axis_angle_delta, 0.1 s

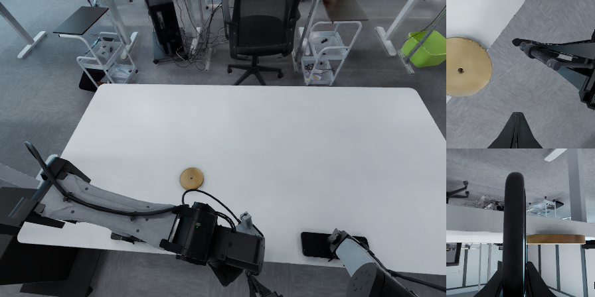R -116 -57 37, 71 40 -58, -49 87 -1, 13. L -75 10 148, -19 -22 -96, -69 -66 29, 0. Camera -81 1 723, 50 8 -86, 8 -100 -4

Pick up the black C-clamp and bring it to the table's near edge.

right position: 0.0 0.0 0.0; gripper: 0.0
left position: -1.9 -1.1 -0.1; rotation: -0.08 0.88 0.46 2.2
